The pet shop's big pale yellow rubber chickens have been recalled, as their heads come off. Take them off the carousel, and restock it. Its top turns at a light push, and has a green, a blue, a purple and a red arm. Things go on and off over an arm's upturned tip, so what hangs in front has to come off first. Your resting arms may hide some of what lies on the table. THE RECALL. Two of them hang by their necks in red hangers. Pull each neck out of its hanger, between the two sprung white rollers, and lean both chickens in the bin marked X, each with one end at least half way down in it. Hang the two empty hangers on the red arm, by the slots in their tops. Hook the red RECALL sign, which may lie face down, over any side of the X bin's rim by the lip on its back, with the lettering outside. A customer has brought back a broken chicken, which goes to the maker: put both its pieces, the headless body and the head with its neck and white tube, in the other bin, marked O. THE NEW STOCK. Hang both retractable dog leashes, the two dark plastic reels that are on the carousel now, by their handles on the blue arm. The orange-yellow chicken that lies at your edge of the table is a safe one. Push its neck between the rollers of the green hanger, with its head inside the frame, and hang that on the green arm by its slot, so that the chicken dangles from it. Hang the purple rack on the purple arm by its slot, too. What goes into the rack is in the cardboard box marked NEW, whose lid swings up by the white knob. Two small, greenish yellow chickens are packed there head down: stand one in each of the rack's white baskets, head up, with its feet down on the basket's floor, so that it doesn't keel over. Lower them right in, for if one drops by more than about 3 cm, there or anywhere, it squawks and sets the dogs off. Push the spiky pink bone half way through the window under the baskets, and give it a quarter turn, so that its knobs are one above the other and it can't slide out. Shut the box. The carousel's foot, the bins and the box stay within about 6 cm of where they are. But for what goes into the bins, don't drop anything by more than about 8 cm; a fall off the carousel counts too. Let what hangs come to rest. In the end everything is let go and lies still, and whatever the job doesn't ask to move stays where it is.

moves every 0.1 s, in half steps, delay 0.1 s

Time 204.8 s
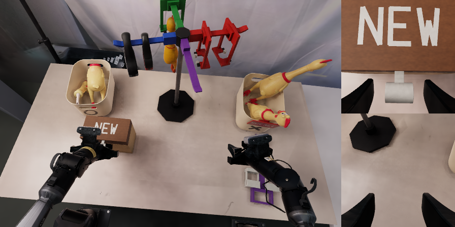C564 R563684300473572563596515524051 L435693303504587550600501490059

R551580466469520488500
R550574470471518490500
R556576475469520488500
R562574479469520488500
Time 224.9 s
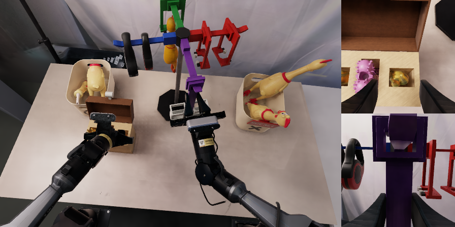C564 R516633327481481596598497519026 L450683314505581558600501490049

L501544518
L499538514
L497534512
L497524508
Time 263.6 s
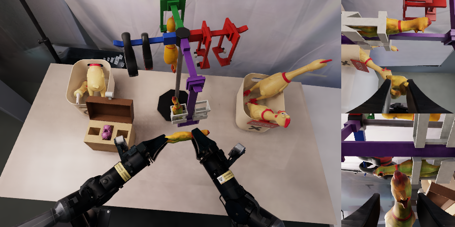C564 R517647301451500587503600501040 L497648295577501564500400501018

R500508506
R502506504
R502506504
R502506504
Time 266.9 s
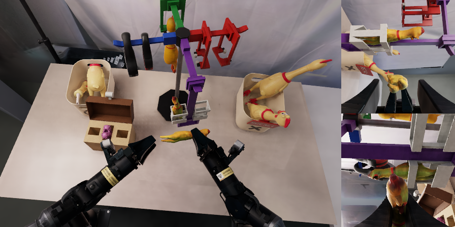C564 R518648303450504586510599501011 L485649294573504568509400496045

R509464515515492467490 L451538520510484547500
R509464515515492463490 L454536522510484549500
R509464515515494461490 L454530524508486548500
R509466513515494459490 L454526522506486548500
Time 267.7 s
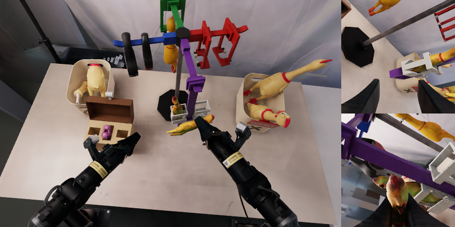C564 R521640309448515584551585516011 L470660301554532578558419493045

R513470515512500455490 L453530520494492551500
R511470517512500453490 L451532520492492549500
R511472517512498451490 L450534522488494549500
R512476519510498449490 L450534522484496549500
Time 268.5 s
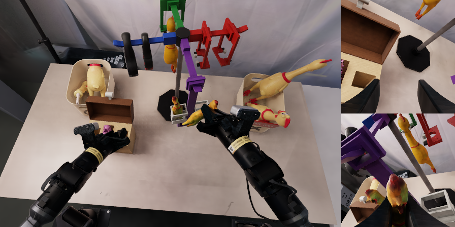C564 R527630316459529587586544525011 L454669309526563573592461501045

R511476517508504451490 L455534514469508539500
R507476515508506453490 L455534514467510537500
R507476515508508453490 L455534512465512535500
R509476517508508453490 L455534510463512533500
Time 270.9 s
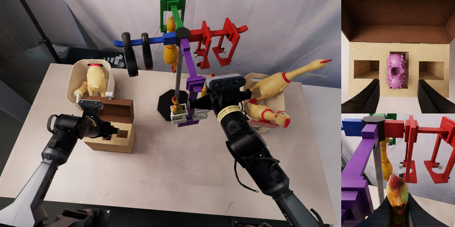C564 R528623331483536592598496520011 L436680315502594534600501490045

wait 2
R496504498502500498490 L500504502498500500509
R494510498 L500508504496500500509
R492514497502500496490 L500512504
R492518497 L500512504
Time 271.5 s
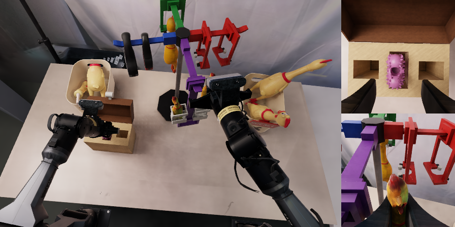C564 R528623331484535592598496519011 L437681316502594533600501491053

R494520496 L500514504496500500500
R496522496500500494490 L500516506494500500500
R496524496 L501518508494500500500
R496520496 L500514506
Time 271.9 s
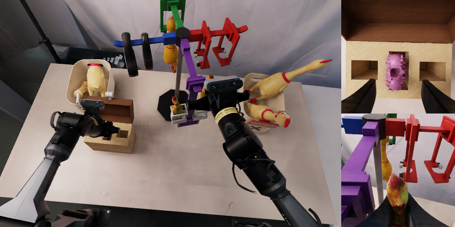C564 R528625331484535592598494519011 L437683316502595530600501491053

R496520496 L500514506494500500500
R496522496500500496490 L500514506494500500500
R496522496 L501518508492500501500
R496520496 L500516506494500500500
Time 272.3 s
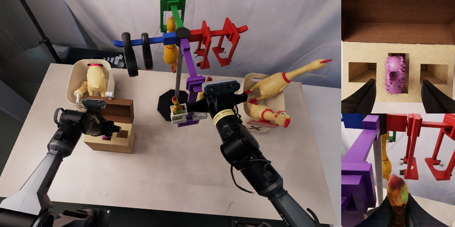C564 R527627331485535593598493519011 L437685317502596528600501491053

R498520496500500496490 L500516504494502500500
R498522494502500494490 L500516504494502500500
R498524494502500494490 L500518504494502500500
R498520496 L500514504
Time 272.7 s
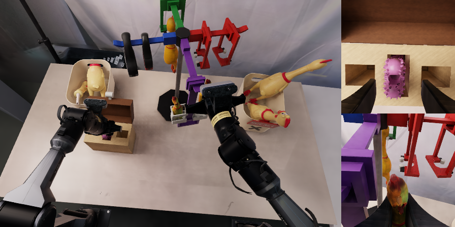C564 R527630331486535593598491519011 L437688318502597524600501491053

R498518496 L500512502494500502500
R498518494500500496490 L498510502
R498522494 L498510502494500500500
R498518494 L498510500
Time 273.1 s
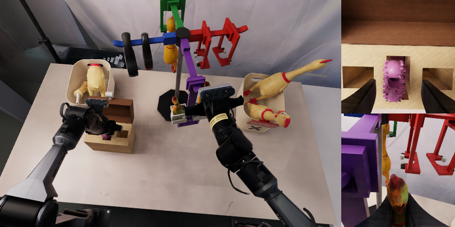C564 R527632331486535593598490519011 L437689319501598522600501491053

R500518496 L498510500494500502500
R500520496500500496490 L500512500
R500524496 L500512500494500500500
R498520494 L500510498
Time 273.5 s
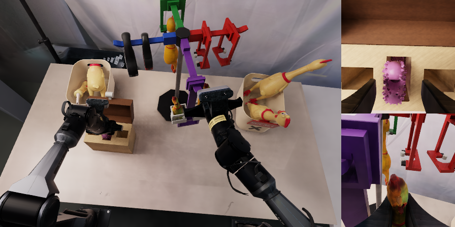C564 R527634331486535593598489518011 L437691319501598520600501491053

R498520494 L500510498494502502500
R500520496 L500510498494502500500
R500524496 L500512498492502501500
R500520496 L500510498
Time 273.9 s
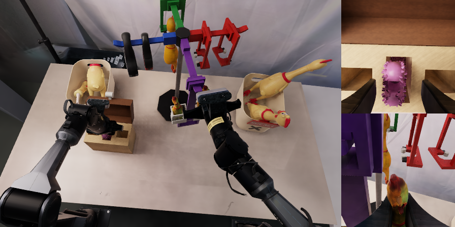C564 R526637331486535593598489519011 L437692319501599517600501491053

R500520496 L500510498
R500520496 L498512500494500500500
R502524496500500496490 L498512500494500500500
R502520496 L500510498
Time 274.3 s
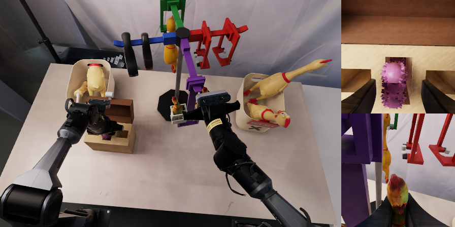C564 R526639331486534593598489519011 L437694319501599514600501491053

R502522498 L500510498494500502500
R504524498 L500510498
R504528498 L500512498494500500500
R504526498 L500508498
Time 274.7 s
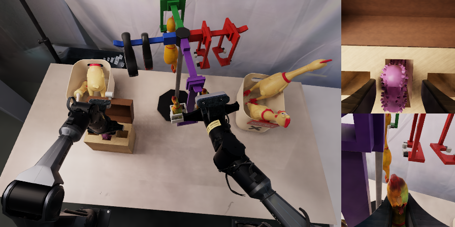C564 R526641331486534593597488519011 L437695319500599512600501491053

R504518498 L500506498
R502514498
R502512498
R502512498
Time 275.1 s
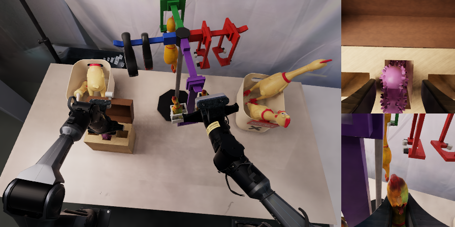C564 R527641331486534593597488519011 L437695319500599512600501491053

R502512498
R502508498
R502506498
hold
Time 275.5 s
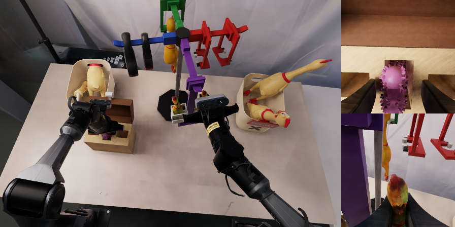C564 R527643330486535593597487519011 L437695319500599512600501491053

hold
hold
hold
R502500500500500500521 L500500500498500500460
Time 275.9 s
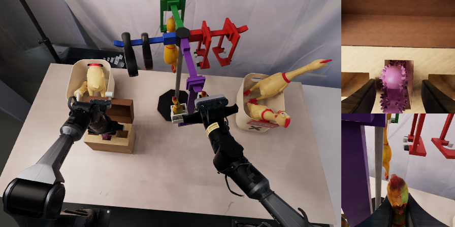C564 R527643330486535593597487519011 L437695319500599512600501491053

R500500500500500500521 L500500500498500500460
R500498500500500500516 L500500500500500500460
L500500500500500500476
L500500500500500500476
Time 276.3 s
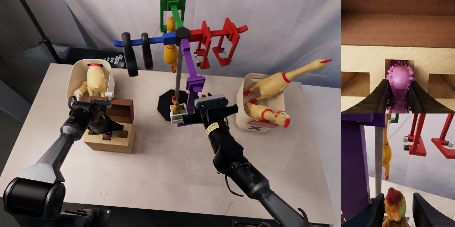C564 R527643330486535593597487519031 L437696319500599511600501491025

L500498500500500500476
hold
R504496474
R510494445
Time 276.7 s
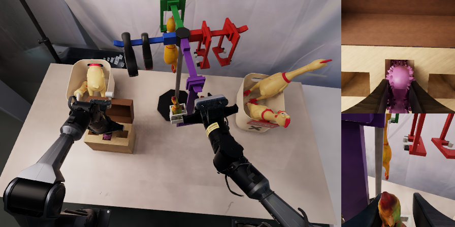C564 R526643328486535593597487520031 L437696319500599511600501491025

R521472436500490504500
R532448443501484508500
R525454464501484508500
R519454482501482508500
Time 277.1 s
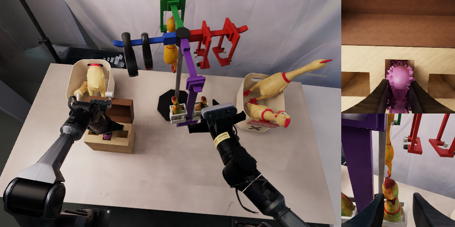C564 R530637320480535592596489525031 L437696319500599511600501491025

R514452495501480508500
R510440501503478508500
R504428504507478511500
R493416513509474513500
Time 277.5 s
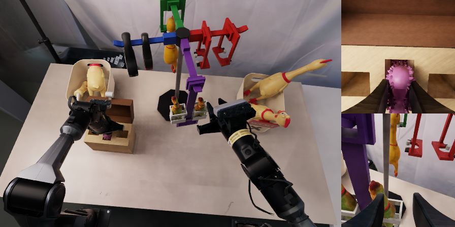C564 R533631320468536587593494537031 L437695319500599511600501491025

R490406521511472511500
R480416524509476511500
R472438520505480508500
R467466513502488504500
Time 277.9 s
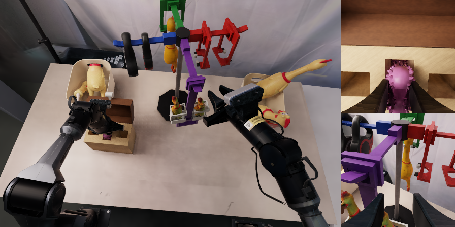C564 R529619323455531584588497548031 L437695319500599511600501491025

R464482505500494502500
R458490499500494504500
R452494496502492504500
R441494495502490502500
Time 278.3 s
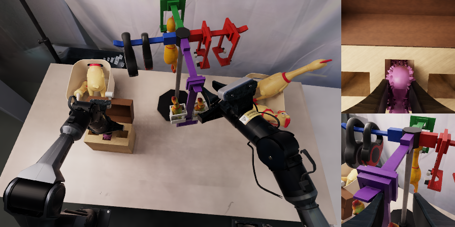C564 R524618323452532582586498552031 L437695319500599511600501491025

R429492496502488502500
R430490498502500504500
R436490501504512504500
R444488505504524506500
